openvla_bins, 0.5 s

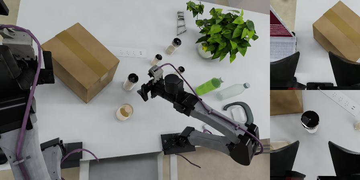R 49 -19 825, -69 -40 60, 70 -57 42, 87. L -330 -74 521, -25 -61 76, 95 -1 30, 87. Camera 852, 28 -33 -90

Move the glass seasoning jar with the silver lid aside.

121 130 130 131 125 125 255 128 128 128 128 128 128 255
